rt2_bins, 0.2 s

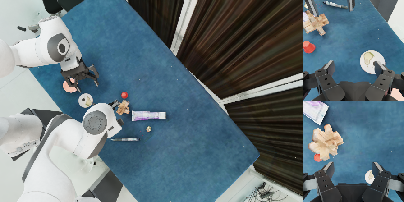R 370 70 103, 2 20 -98, -100 6 -1, 69. L 364 210 79, -21 -63 -75, -95 31 0, 74. Camera 495 -93 1048, 6 7 -100, 78 -62 0

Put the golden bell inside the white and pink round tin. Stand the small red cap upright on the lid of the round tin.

0 133 119 129 128 127 128 46 144 109 128 142 122 115 35
